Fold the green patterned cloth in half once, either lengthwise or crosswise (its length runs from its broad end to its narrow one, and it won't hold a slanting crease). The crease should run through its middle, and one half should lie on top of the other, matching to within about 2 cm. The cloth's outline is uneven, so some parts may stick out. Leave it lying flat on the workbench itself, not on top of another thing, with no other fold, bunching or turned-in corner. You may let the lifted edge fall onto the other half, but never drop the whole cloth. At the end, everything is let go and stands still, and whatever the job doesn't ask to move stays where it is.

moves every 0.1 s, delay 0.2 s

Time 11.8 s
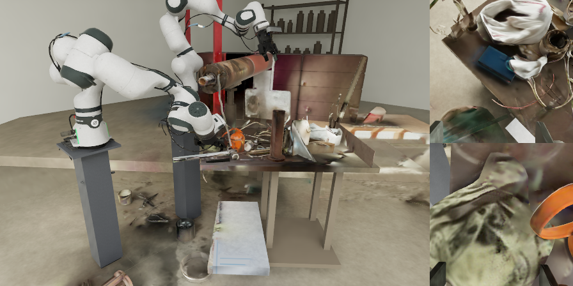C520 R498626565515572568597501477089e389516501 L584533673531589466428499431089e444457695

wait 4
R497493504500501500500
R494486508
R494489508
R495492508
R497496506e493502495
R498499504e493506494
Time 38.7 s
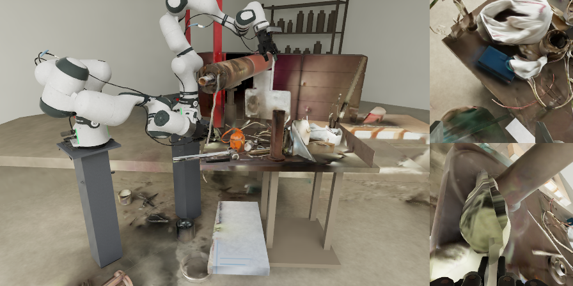C520 R498614580557545569572432485013e370539491 L584533673531589466428499431089e444457695

R497502499
hold
hold
hold
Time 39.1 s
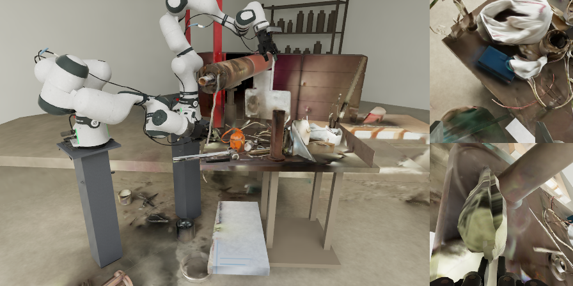C520 R496614579557546568571432486013e370537490 L584533673531589466428499431089e444457695

R502501501
R502501501
R502501501
R502501501
R502500501
R502500501
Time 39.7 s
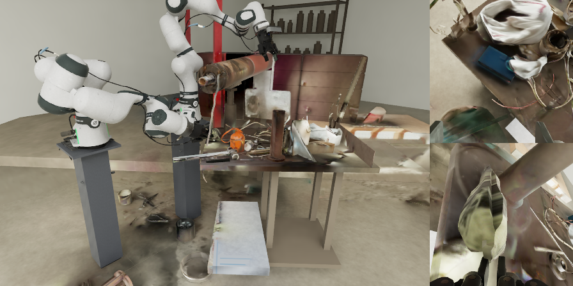C520 R496614579557546568572432486013e370536490 L584533673531589466428499431089e444457695

R502500500
R502500500
R502500500
hold
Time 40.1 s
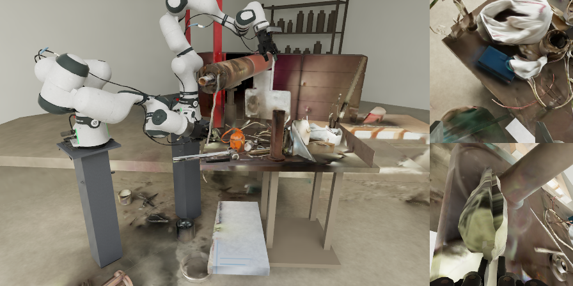C520 R496614580557546568572432486013e370536490 L584533673531589466428499431089e444457695

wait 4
R496497496
R492494492
R483497493502501503500
R474499495504502505500
R465503500506502509500
R459506504507502511500
